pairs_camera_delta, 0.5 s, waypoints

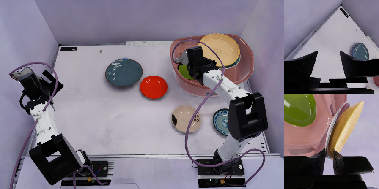R 343 -144 965, 48 -35 80, 25 -82 -51, 19. L -426 -26 934, -33 -37 87, 74 -67 -1, 82. Camera 961, -3 -51 -86

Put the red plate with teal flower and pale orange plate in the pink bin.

R: position x=+44 y=+13 z=+75 rotation rx=-14.6 ry=-3.3 rz=+17.8 grip=-19 | L: position x=+0 y=+0 z=+0 grip=+1
